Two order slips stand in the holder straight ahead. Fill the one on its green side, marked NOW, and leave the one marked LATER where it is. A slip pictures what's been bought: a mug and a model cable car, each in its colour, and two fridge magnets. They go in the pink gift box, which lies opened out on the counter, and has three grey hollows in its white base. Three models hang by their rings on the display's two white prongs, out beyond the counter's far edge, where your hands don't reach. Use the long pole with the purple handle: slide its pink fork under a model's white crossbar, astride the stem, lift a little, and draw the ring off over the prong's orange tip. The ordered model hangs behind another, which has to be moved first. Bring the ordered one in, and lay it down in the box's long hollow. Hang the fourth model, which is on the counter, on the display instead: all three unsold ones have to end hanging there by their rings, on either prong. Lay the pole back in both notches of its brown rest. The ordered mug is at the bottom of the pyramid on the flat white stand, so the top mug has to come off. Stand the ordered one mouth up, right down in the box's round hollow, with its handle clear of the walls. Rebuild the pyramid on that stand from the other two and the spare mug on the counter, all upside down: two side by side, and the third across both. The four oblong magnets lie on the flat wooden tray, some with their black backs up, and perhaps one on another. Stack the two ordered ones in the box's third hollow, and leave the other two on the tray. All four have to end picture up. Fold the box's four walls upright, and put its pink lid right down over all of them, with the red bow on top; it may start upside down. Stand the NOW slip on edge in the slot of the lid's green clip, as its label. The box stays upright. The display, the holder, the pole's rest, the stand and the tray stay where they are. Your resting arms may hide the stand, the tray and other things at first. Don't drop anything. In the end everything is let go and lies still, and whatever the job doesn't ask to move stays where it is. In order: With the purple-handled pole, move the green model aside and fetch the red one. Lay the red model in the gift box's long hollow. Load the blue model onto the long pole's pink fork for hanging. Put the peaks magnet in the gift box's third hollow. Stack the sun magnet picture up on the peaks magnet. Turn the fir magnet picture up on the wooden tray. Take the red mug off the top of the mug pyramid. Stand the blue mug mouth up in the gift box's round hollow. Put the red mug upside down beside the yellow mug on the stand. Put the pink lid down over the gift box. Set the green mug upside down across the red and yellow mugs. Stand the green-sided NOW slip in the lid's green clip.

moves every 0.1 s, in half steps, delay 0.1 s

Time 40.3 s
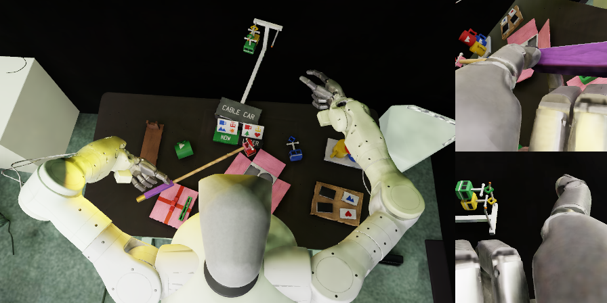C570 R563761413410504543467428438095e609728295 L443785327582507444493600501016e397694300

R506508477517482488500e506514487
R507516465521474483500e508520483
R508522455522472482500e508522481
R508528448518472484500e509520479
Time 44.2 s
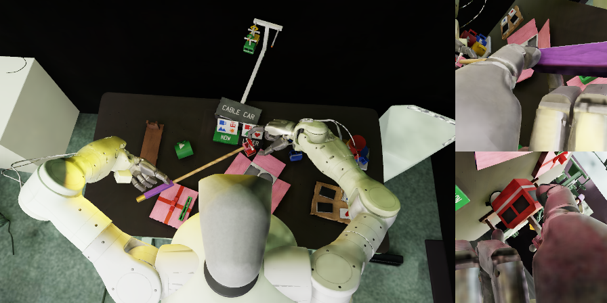C570 R524799365436567463545494411058e600743296 L443785327582507444492600501016e397694300

R494506498
R497504498
R497504498
R496504499
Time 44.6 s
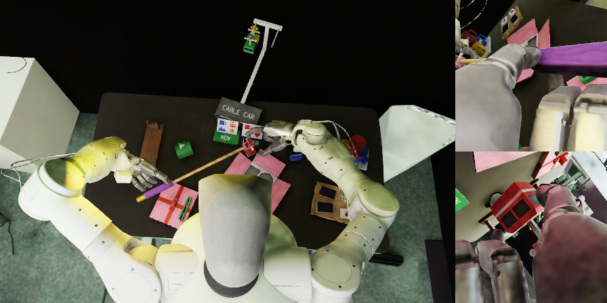C570 R523800365436567463545494411058e600743296 L443785327582507444492600501016e397694300

R494504498
R494504498
R495504496
R495506496
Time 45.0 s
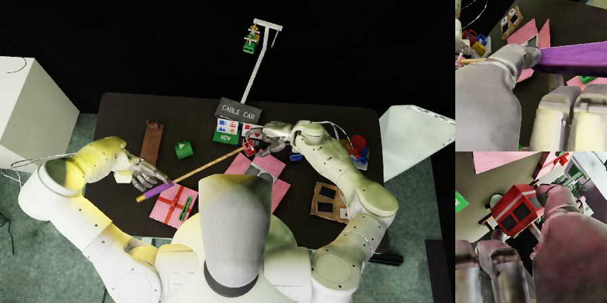C570 R522801364436567463545494411058e600744296 L443785327582507444492600501016e397694300

R494506498
R494504498
R497502498
hold
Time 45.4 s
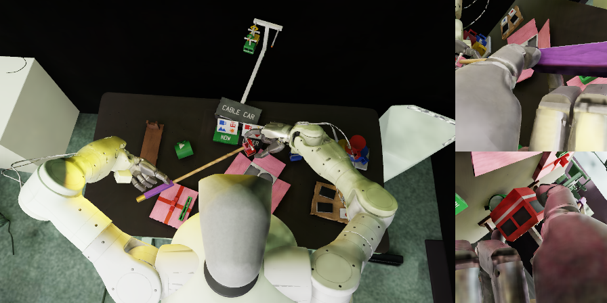C570 R521802364436567463545494411058e599744296 L443785327582507444492600501016e397694300

hold
hold
hold
R500500500500500500460
R500500500500500500460
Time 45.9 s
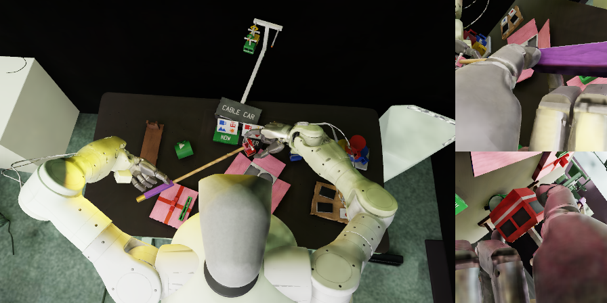C570 R521802364436567463545494411049e599744296 L443785327582507444492600501016e397694300

R500500500500500500462
R500500500500500500462
R500500500500500500462
R500492500
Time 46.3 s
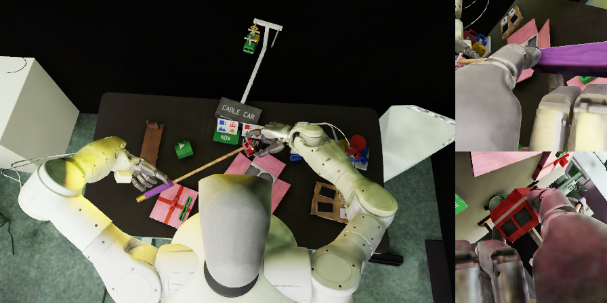C570 R521802364436567463545494411041e600744296 L443785327582507444492600501016e397694300

R500484500
R506482505
R511486509
R511492506
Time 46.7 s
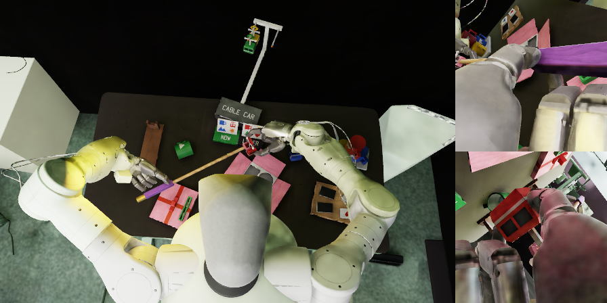C570 R522800364436567463545494411041e600743296 L443785327582507444492600501016e397694300

R508496503
R505496504
R505496504
R506496502
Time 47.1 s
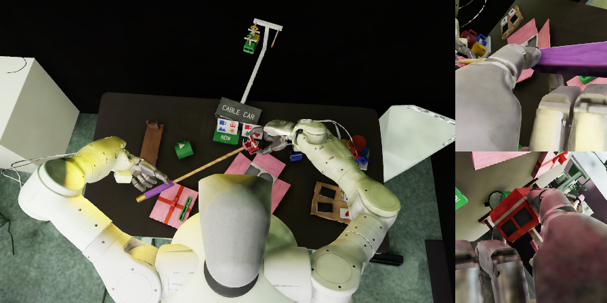C570 R523799365436567463545494411041e601743296 L443785327582507444492600501016e397694300

R506496502
R506498505
R506498505
R503496502
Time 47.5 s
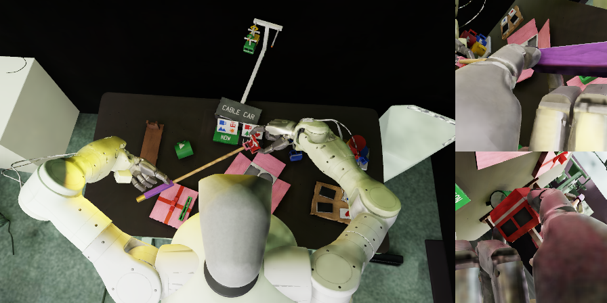C570 R525799366436567463545494411041e601742296 L443785327582507444492600501016e397694300

R506496502
R508496503
R505498504
R503498502
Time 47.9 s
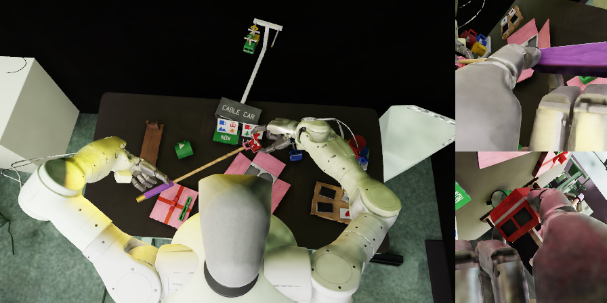C570 R526798366436567463545494411041e601742296 L443785327582507444492600501016e397694300

hold
hold
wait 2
L493492528513490500490e482500481
L475470590537462499490e446504437
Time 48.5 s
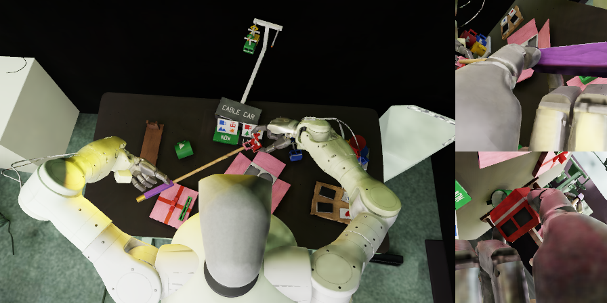C570 R526798366436567463545494411041e601742296 L442785328583508445492600503016e396694298

L455446630552442495490e428514404
L458448605542452495490e444520420
L481474544517480498490e477510464
L495494506
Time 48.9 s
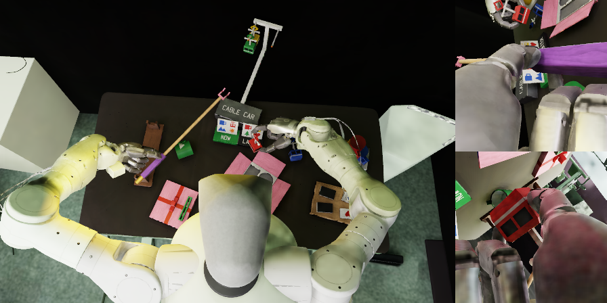C570 R526798366436567463545494411041e601742296 L436777347596517477489595528016e386696284

hold
hold
hold
R495504496501498496490e502498501
R488514486505492481490e502490504
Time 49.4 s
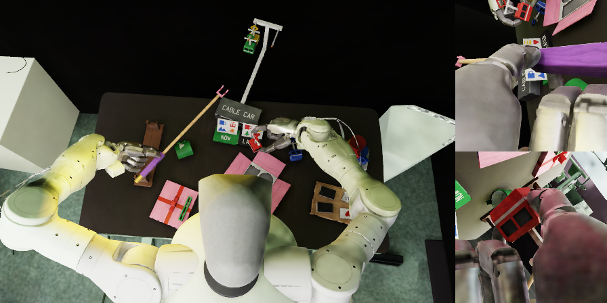C570 R526798366436567463545494411041e601741297 L436776347596518478489595529016e385696283

R483528474513486464490e507478508
R483536466521480451490e508468509
R490536464530478442490e508462512
R499526469540476443490e510456510
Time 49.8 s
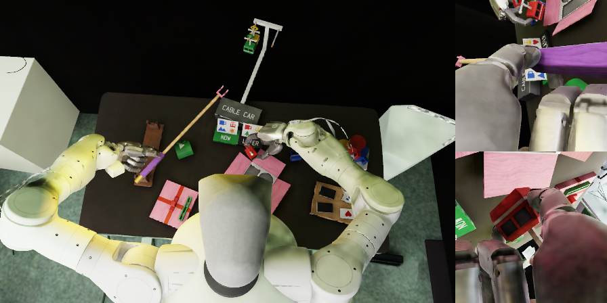C570 R523805360464587466553489416041e602737298 L436776347596518478489595529016e385696283

R506514477548476446490e511456509
R506500482553478453490e511458506
R504486485553478463490e509460505
R499478489544480474490e508466503
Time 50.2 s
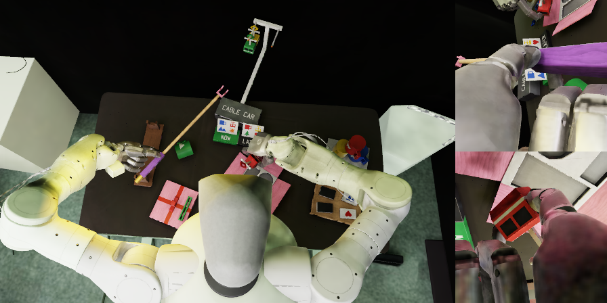C570 R524807355505600499565496424041e604728300 L436776347596518478489595529016e385696283

R495478491534486483490e504474501
R497484495522492492490e503484500
R498494499508498496490e503494500
hold
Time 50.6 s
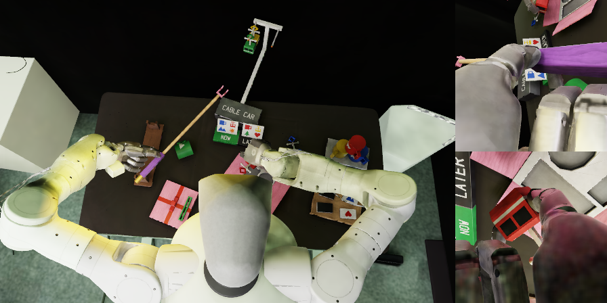C570 R524804354515597521571504430041e605723300 L436776347596518478489595529016e385696283

hold
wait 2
R499512494504498495490e493502505
R498542483513496477490e471506523
R496562476527490460490e446510542
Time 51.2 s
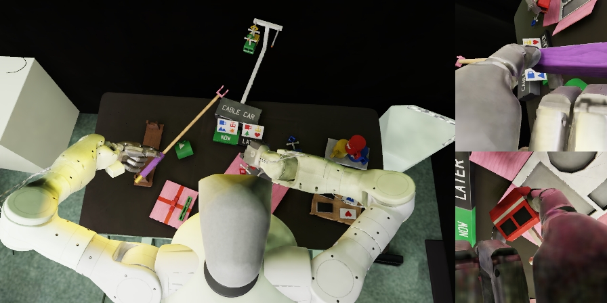C570 R524806353520595525572503431041e603723302 L436776347596518478489595529016e385696283

R491556475538482456490e434510547
R489536478538480461490e438508540
R490516487527484476490e457506525
R494504495512492492490e484502508
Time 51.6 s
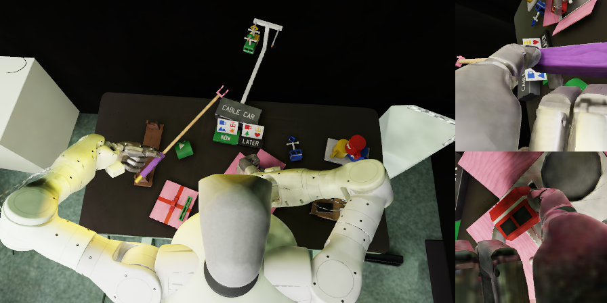C570 R523816349541577550579497439041e592725310 L436776347596518478489595529016e385696283

hold
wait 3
R502502501
R502506501499500502490
R501508498
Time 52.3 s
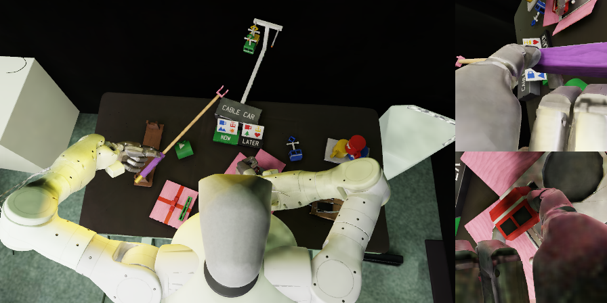C570 R523816349541574553581498441041e590725311 L436776347596518478489595529016e385696283

R501508498498498503490e486478512
R503508500e483474515
hold
R500504500
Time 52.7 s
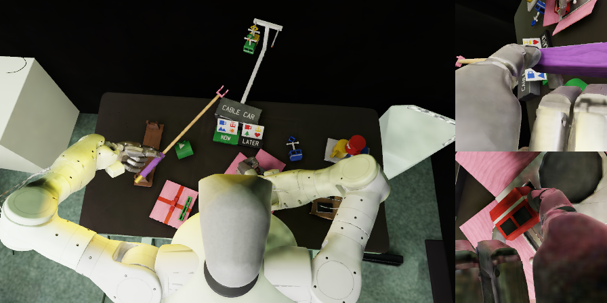C570 R523818349539576552581498442041e588723312 L436776347596518478489595529016e385696283

R499506502
R500508500
R500506500e487494507
R500506500e487492507
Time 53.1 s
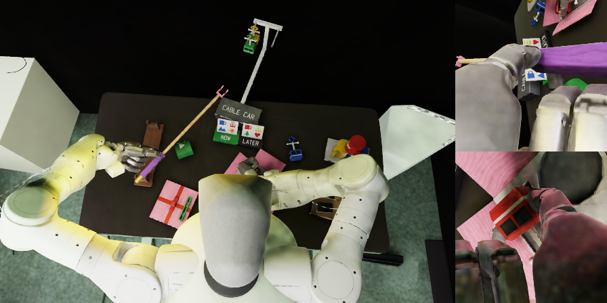C570 R523819349539576552581498442041e588723313 L436776347596518478489595529016e385696283

R499506502
hold
hold
hold
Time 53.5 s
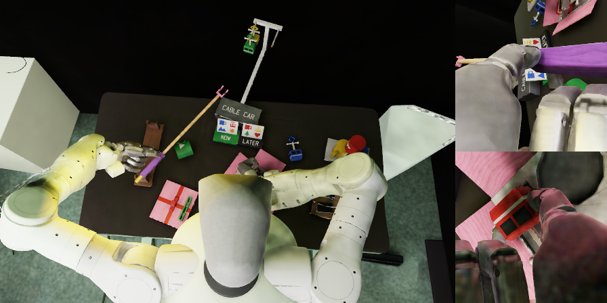C570 R523820349539576553581498442041e586722313 L436776347596518478489595529016e385696283

hold
R500500500500500500522
R500500500500500500522
R500500500500500500519
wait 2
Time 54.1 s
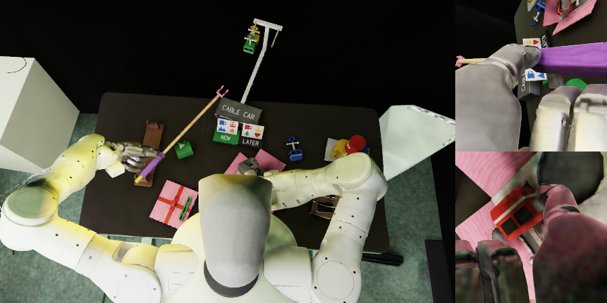C570 R523820349539576553581498442057e586722313 L436776347596518478489595529016e385696283

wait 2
R498490499
R498482499
R500478500
R500478497
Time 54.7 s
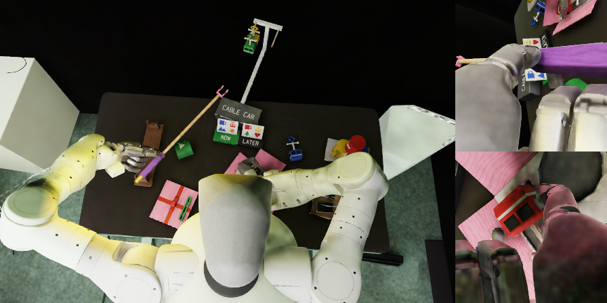C570 R523818348539576553581499442057e587721313 L436776347596518478489595529016e385696283

R500480497
R500480497
R500488500
R502496501
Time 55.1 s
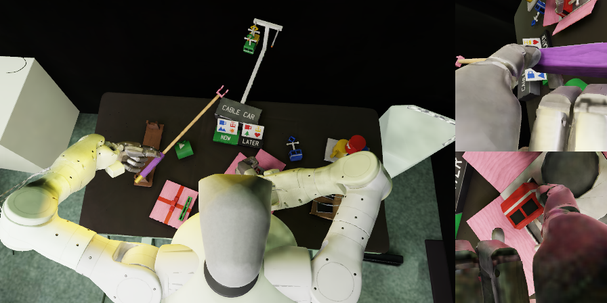C570 R523814348539576553581499442057e588719313 L436776347596518478489595529016e385696283

hold
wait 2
R502500501500502500500e501500498
R508500503496506502500e504500498
R515498507493514502500e508498496
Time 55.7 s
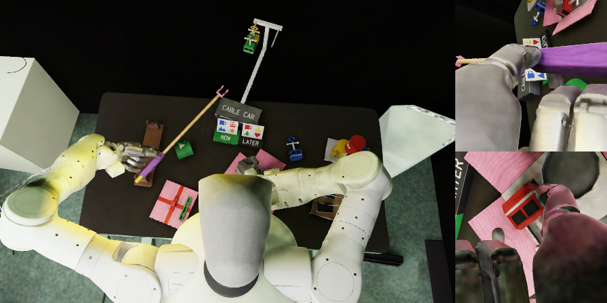C570 R523814348540576552581498441057e588718313 L436776347596518478489595529016e385696283

R521496509489522501500e509498495
R525496510485526503500e513498493
R528496510482530506500e517496491
R531492506478534508500e520494488
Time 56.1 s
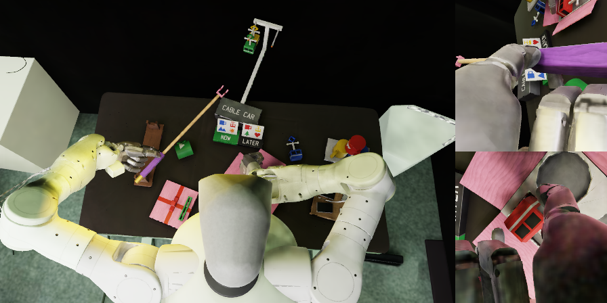C570 R528813349545581536569494428057e591718312 L436776347596518478489595529016e385696283

R529488505476538511500e523494487
R526484503473540514500e524494486
R521480499471540518500e525494484
R514476496471540520500e524494483
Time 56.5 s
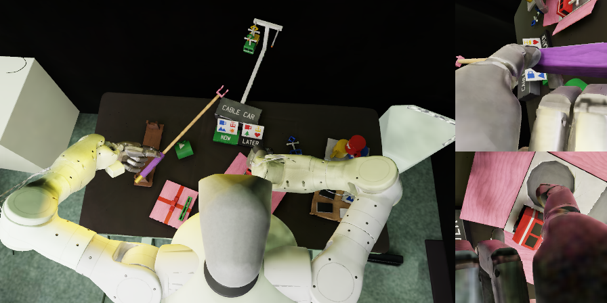C570 R533810349543590506547483414057e596716309 L436776347596518478489595529016e385696283

R507468495470540522500e524494483
R499460494469538526500e524494483
R494454495469536529500e525494481
R487448497471534530500e522494482
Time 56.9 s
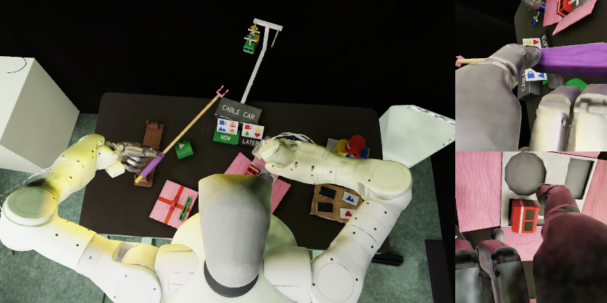C570 R533803347523594474525469409057e601715305 L436776347596518478489595529016e385696283

R483442499472532532500e522494482
R482438501475530531500e521494481
R482436504477526533500e519494482
R482436506480522532500e518496484
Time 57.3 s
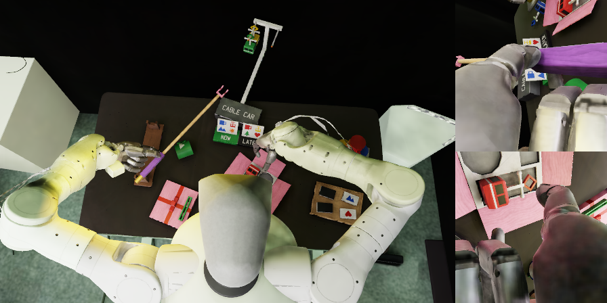C570 R529790347491588453514454412057e605714301 L436776347596518478489595529016e385696283

R484438508483518528500e515496484
R488444506486514524500e513496487
R491452505489512520500e512496489
R493464505493510515500e509498492
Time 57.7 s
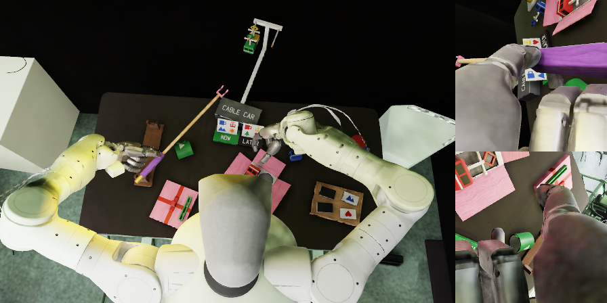C570 R525777348468577445513446417057e608713298 L436776347596518478489595529016e385696283

R498480503495504509500e505500494
R500492503e501500498
hold
hold
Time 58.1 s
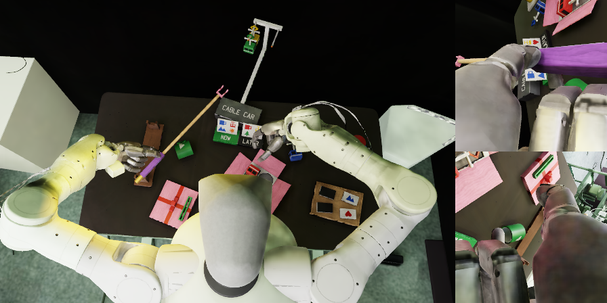C570 R524773348462574444514445418057e609713297 L436776347596518478489595529016e385696283

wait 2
R498500499e501500498
R493498499499504504500e501502498
R487496500495508509500e502506497
R484494500492510514500e502510497
R480490502491512518500e502512497
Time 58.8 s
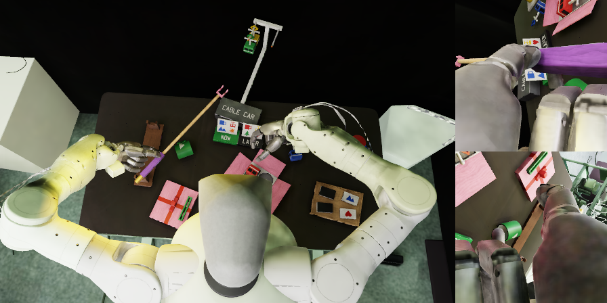C570 R522772348456570444513443419057e609714297 L436776347596518478489595529016e385696283

R476486504488516521500e502514497
R474484507486520524500e504516495
R474482510483522528500e504518495
R476480514480524528500e502520494
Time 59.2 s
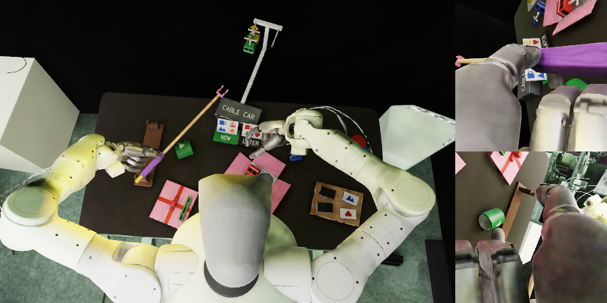C570 R516769349438555445514438423057e610717296 L436776347596518478489595529016e385696283

R477476520478528531500e503522492
R482476526477532533500e505522491
R490476533474536533500e506524489
R496478538471538533500e504524488
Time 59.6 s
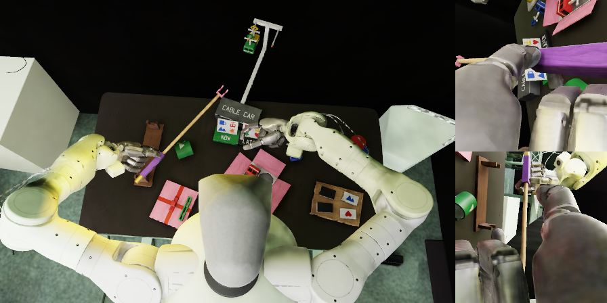C570 R512763355416529454513429431057e611721295 L436776347596518478489595529016e385696283

R504482544468540534500e504526488
R514484550465540534500e504526485
R523492554464542533500e504526485
R532502556461544530500e505526484
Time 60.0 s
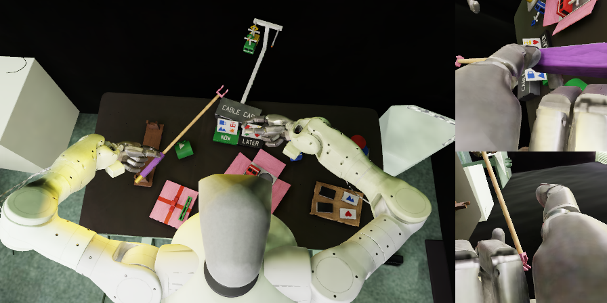C570 R513758365402496479515417447057e612727292 L436776347596518478489595529016e385696283

R543510555458546530500e505526481
R550520553455546531500e506526479
R557532550454544530500e505524481
R562542544452542528500e505524481
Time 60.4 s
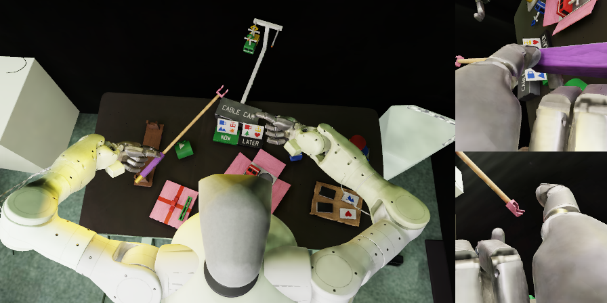C570 R522760378406472519521407470057e613732288 L436776347596518478489595529016e385696283

R567552538449544529500e506524477
R570562527448542527500e506522477
R570568517448538527500e506520477
R568572508448536527500e504520475
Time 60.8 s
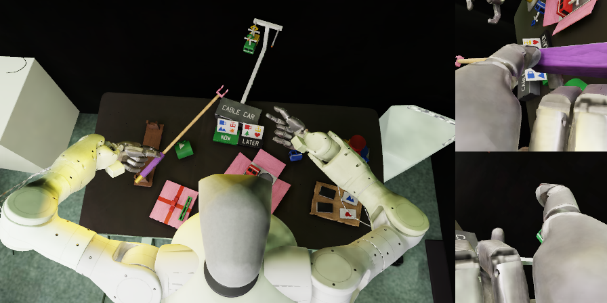C570 R537771387425469559537407497057e614737283 L436776347596518478489595529016e385696283

R564576500448534527500e504518475
R559578490448532527500e504516475
R553576481448530527500e504514475
R548572474450528527500e504514475
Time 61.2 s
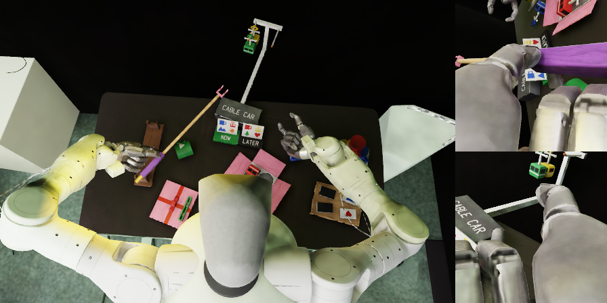C570 R551787387449484585558421520057e615741278 L436776347596518478489595529016e385696283

R543568468453524527500e504512475
R537564463456522526500e505510478
R528556461459520526500e505508478
R525550461460518525500e503508480
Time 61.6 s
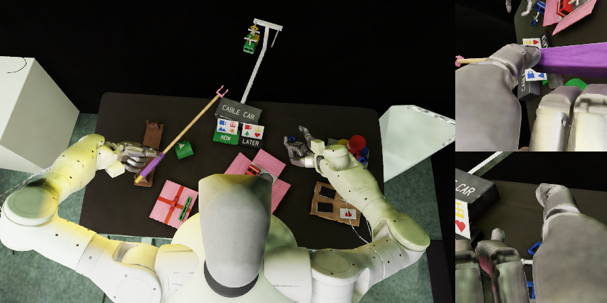C570 R560802380467507594577445531057e616744273 L436776347596518478489595529016e385696283

R520544462463516524500e502508481
R516536464469514524500e504506482
R513530467473512522500e502506484
R509524469477510520500e502504484
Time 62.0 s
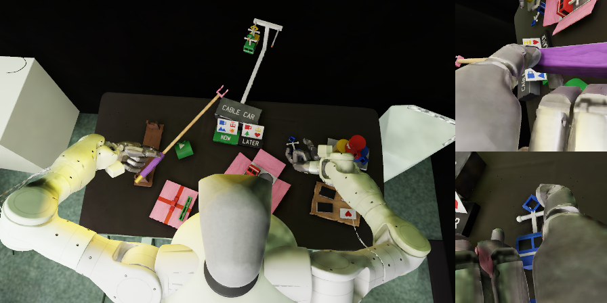C570 R565811372475527593589468533057e616745270 L436776347596518478489595529016e385696283

R507520472479508517500e503504487
R506514477483508515500e503502490
R504510482486506512500e502502491
R503508487489504507500e501502496
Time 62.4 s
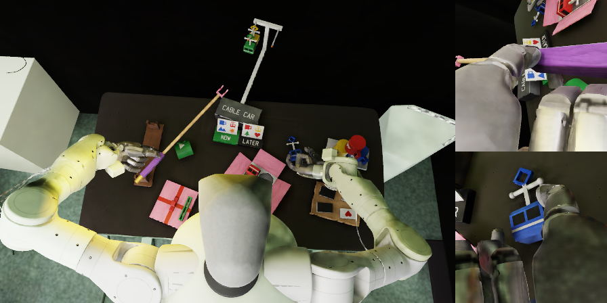C570 R566815367477537590594485531057e617746267 L436776347596518478489595529016e385696283

R501504493496502505500e500500497
Re501500498
hold
hold
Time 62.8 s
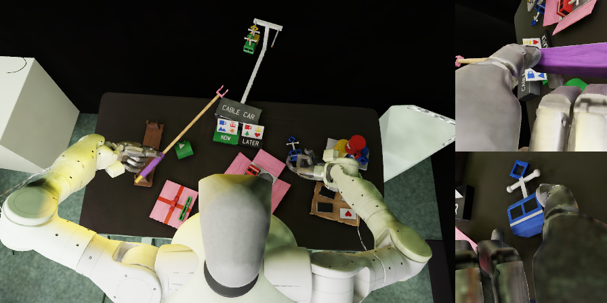C570 R566816366477539589595488530057e617746266 L436776347596518478489595529016e385696283

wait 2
R502506501
R500510503
R499508504
R499508504
